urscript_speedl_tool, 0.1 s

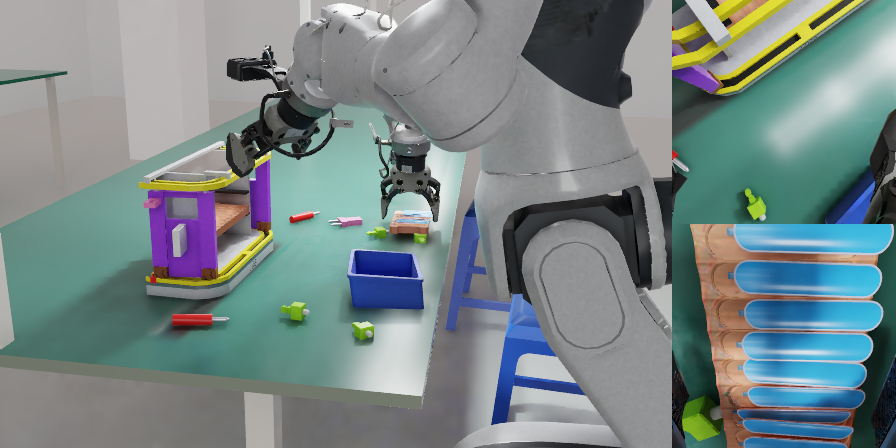R 150 428 1467, 3 98 18, 99 -1 -15, 100. L -107 236 1123, -46 70 55, 76 -1 64, 102. Camera 452, 0 29 96, 100 0 0

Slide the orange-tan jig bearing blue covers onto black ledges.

speedl(in_tool([0.009, -0.005, -0.006, 0.00, 0.00, 0.00]), a=5) # right
rq_move(128) # right
speedl(in_tool([0.000, 0.000, 0.000, 0.00, 0.00, 0.00]), a=5) # left
rq_move(40) # left
